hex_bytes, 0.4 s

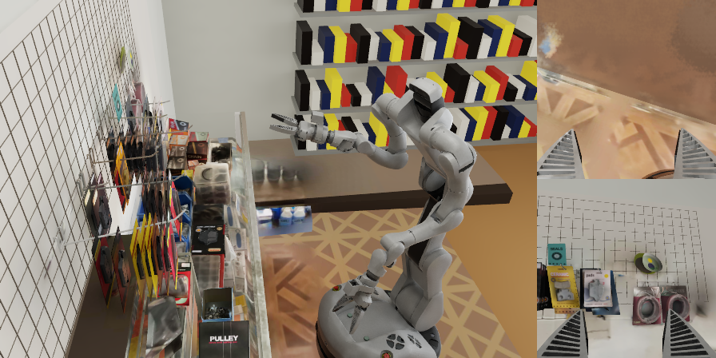R 22 947 1825, -96 -26 7, 7 0 100, 95. L 316 1627 1313, -44 87 -22, -42 2 90, 119. Base. Camera 1446, 0 56 83, 100 0 0

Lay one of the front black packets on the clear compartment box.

80080080080080080033380080080080080080001E8B676B87E
